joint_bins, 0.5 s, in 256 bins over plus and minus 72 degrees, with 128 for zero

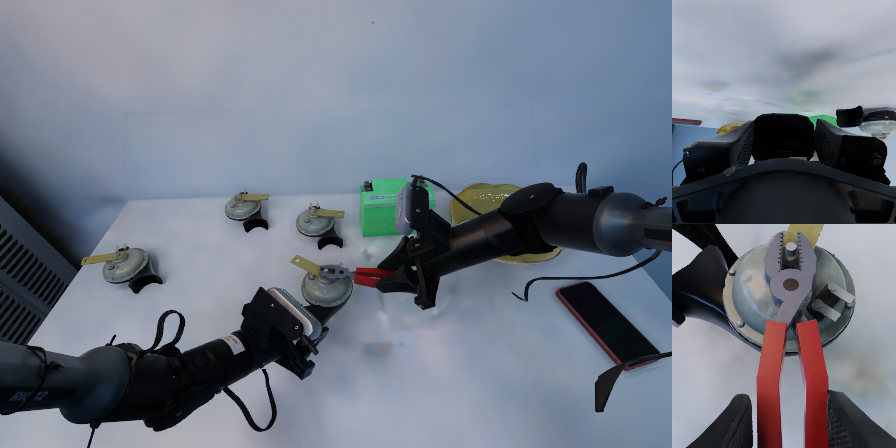R joints 17 96 -53 67 45 -108, 299 -44 132, 13 72 -68, 98 -20 -2, 28. L joints -32 92 -15 17 -41 -8, 256 81 71, 58 -60 -55, 71 70 -2, 53. Camera 12 24 548, 70 1 -72, -2 -100 -4

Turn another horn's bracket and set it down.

124 139 114 121 143 123 30 149 132 122 173 121 113 31
